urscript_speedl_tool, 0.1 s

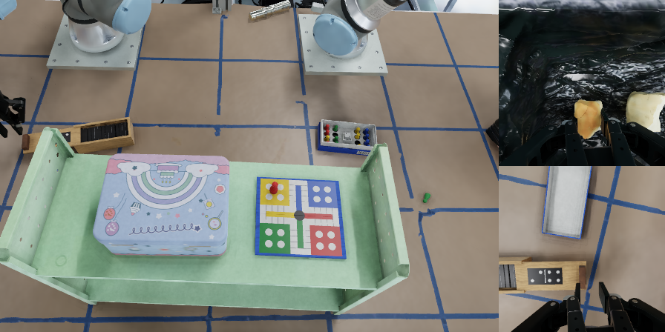R -514 718 484, 1 100 0, -97 0 -23, 30. L 826 771 494, -1 100 0, 10 0 -99, 33. Camera 807, 4 87 49, 100 -5 0

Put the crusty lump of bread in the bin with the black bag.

speedl(in_tool([0.000, 0.000, 0.000, 0.00, 0.00, 0.00]), a=5) # right
rq_move(169) # right
speedl(in_tool([0.000, 0.000, 0.000, 0.00, 0.00, 0.00]), a=5) # left
rq_move(112) # left
